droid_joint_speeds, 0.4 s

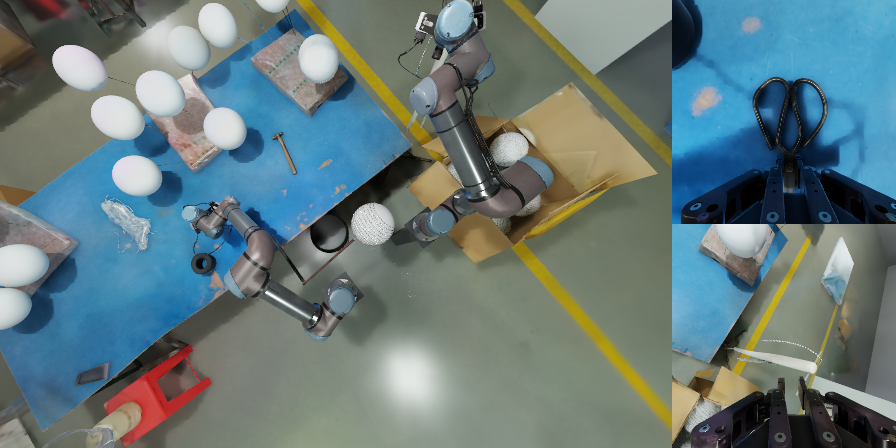R joints -89 -87 -64 -97 58 145, 505 -545 698, 31 -53 -79, 39 -68 62, 21. L joints 104 -31 64 -123 -90 113, 738 604 8, 0 0 -100, 99 -14 0, 17. Camera 134 157 1486, 12 -5 -99, -61 -79 -4

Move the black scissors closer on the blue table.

[0.00, 0.00, 0.00, 0.00, 0.00, 0.00, 0.77, 0.00, -0.07, -0.01, 0.08, 0.00, 0.00, 1.00]
